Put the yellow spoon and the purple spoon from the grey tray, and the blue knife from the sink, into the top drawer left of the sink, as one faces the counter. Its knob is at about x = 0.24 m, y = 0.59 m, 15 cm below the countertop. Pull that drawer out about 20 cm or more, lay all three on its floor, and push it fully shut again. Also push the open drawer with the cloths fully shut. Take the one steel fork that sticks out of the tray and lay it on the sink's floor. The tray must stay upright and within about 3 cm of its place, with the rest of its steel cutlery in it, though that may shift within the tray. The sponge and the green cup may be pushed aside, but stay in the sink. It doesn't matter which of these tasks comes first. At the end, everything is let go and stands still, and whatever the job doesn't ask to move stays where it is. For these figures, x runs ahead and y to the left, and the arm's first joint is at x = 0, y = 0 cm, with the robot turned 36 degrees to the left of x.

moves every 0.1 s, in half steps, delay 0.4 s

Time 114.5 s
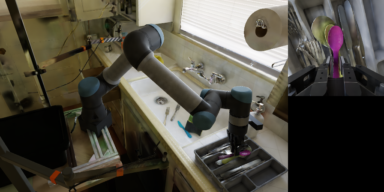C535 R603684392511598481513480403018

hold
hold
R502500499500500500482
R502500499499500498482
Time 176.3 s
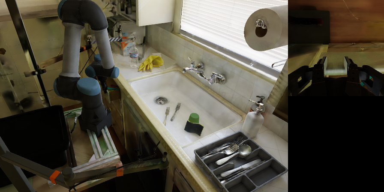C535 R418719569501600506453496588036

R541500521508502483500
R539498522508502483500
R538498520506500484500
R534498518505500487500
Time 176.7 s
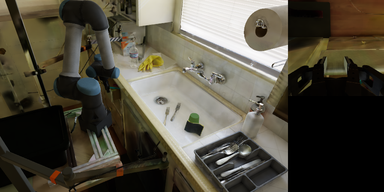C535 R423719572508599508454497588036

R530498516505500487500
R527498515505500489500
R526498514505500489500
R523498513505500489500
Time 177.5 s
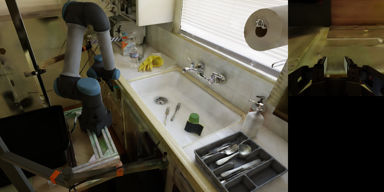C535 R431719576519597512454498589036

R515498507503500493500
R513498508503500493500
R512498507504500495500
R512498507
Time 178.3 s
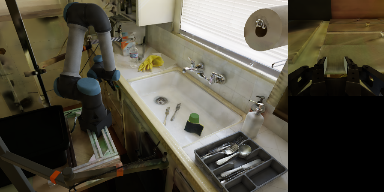C535 R434720578525596515454498589036

R509500503
R509498503502500496500
R509498503
R511498505502500496500
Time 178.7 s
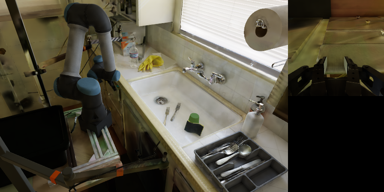C535 R435720578527595516454498589037

R509500503
R508500504
R507498503
R506498501
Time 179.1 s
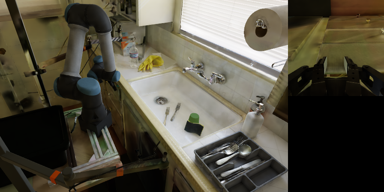C535 R436720579528595517454498589037

hold
hold
hold
hold
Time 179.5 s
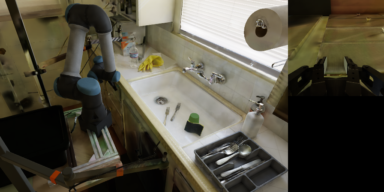C535 R436720579529594517454498589037

hold
R498492489499500503540
R494486480498500508540
R490480471497500514540
R489482473497500514540
R487480470497500514535
R485480467497500517521
R482478464495500518509
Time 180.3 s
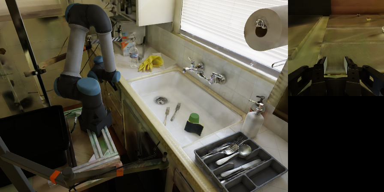C535 R436719578527595517454498589050

R480476460496500519509
R481474458495498521500
R484478465497498517500
R484478465497498517500
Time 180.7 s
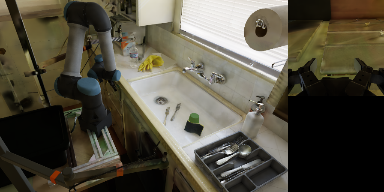C535 R435717574521596516454496589084

R484478465498500518500
R482476464496500519500
R486480469497500517500
R489486476498500511500
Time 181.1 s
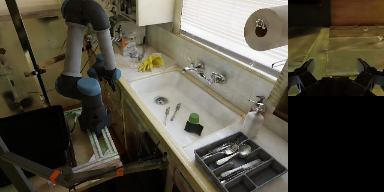C535 R433714570514598514454494588085

R492490484498500508500
R493494490
R494496495
R495498496
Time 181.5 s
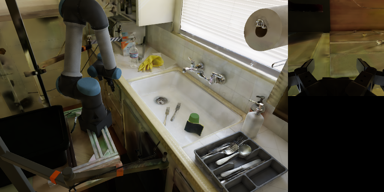C535 R432712566507599513454492588085

R496498498
hold
hold
hold
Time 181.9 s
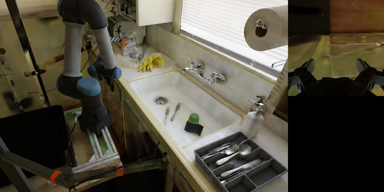C535 R431711565505599512454491589085

hold
hold
hold
hold
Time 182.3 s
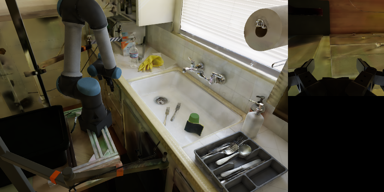C535 R431711565505599512454491589085

hold
hold
hold
hold
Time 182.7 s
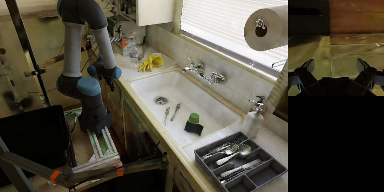C535 R431711565505599512454491589085

hold
hold
hold
hold
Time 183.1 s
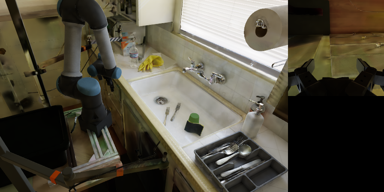C535 R431711565505599512454491589085

done
